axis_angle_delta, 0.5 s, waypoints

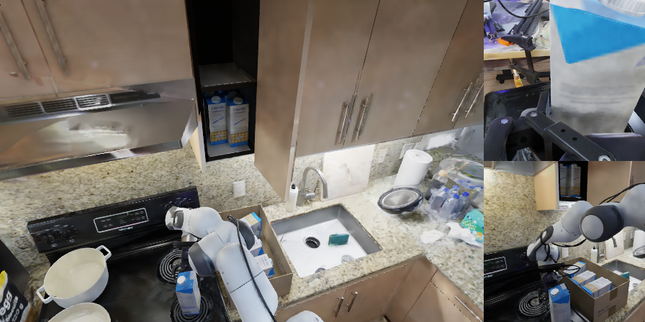R 393 271 121, -94 10 -31, 11 99 0, 86. Camera -253 157 1198, 81 -15 -57, -18 -98 -1

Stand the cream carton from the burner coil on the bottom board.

position: 4.5 0.7 4.5; rotation: -0.09 -0.81 0.58 22.1
